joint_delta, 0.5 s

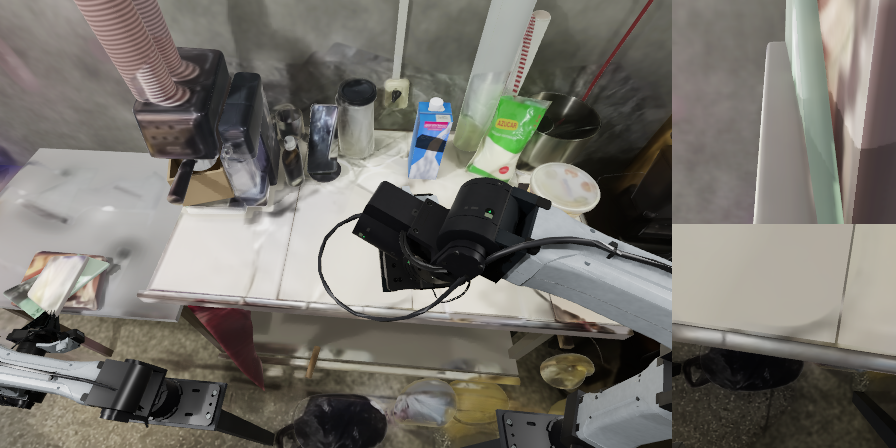R joints 66 95 99 -80 20 54, 191 -73 385, 41 7 -91, 16 -99 -1, 63. L joints 87 169 79 72 82 106, 185 788 49, 100 9 -4, -4 -1 -100, 7. Camera -77 -1 868, 58 9 -81, 9 -99 -4

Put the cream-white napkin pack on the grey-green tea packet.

R500500500500500500499 L500499498482494512556
